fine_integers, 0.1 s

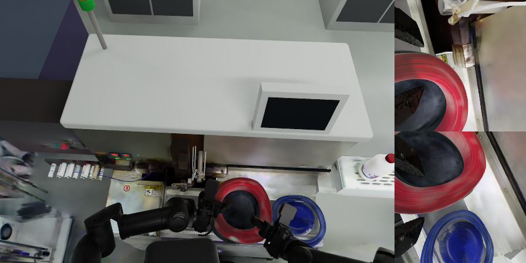R 267 -319 152, 41 -5 -91, -46 -87 -16, 77. L 388 -134 142, 53 -31 -79, -37 -92 12, 76. Camera 75 -40 1342, 47 -1 -88, -2 -100 -1
26663,-31930,15238,-29148,7667,-6465,7674,38820,-13431,14179,27298,-4631,8850,7609

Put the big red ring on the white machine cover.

26680,-32007,14726,-29131,7670,-6475,7623,38794,-13438,13678,27307,-4598,8832,7620
